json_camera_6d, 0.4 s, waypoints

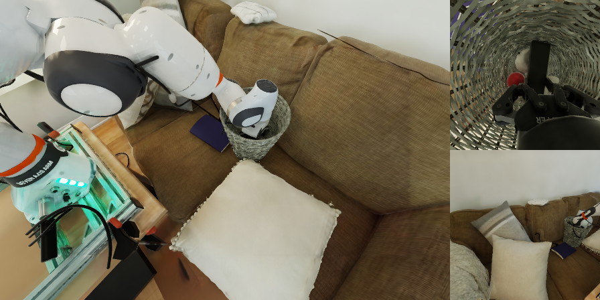R 137 -44 803, 1 46 89, 97 -20 9, 51. Camera 719, -10 -49 -87
{"arm": {"position": [0.137, -0.044, 0.803], "rotation": [-0.224, -0.866, 0.448, 0.975, -0.203, 0.094], "gripper": 0.051}}

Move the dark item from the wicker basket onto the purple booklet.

{"arm": {"position": [0.133, -0.073, 0.749], "rotation": [-0.225, -0.868, 0.442, 0.974, -0.208, 0.087], "gripper": 0.010}}
